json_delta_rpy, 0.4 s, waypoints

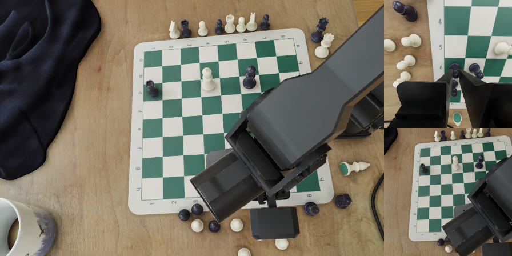R 157 104 35, 0 0 -100, 2 -100 0, 8. Camera 221 204 563, 9 -35 -93, -99 1 -10

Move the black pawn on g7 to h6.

{"arm": {"position": {"x": -0.1, "y": 0.2, "z": -0.5}, "rotation": {"roll": -0.2, "pitch": 0.2, "yaw": -0.1}, "grip": 0.29}}
